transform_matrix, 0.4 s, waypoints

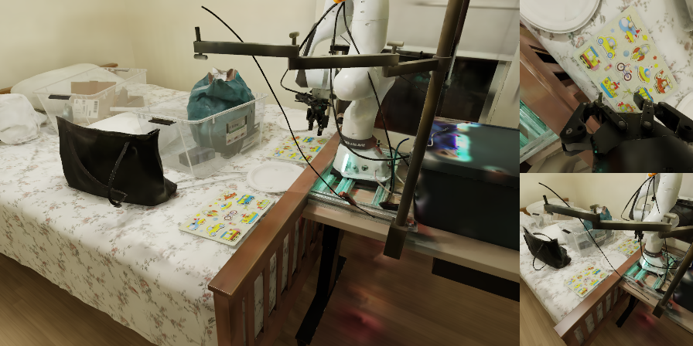R 241 -243 98, 4 11 -99, 80 -60 -3, 73. Camera -228 1201 718, 41 -77 -49, -88 -47 0
matrix: 0.599 0.800 0.038 0.241 0.793 -0.599 0.107 -0.243 0.108 -0.034 -0.994 0.098; gripper: 0.073

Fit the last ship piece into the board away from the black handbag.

matrix: 0.603 0.797 0.036 0.238 0.788 -0.602 0.125 -0.232 0.121 -0.048 -0.991 0.103; gripper: 0.087
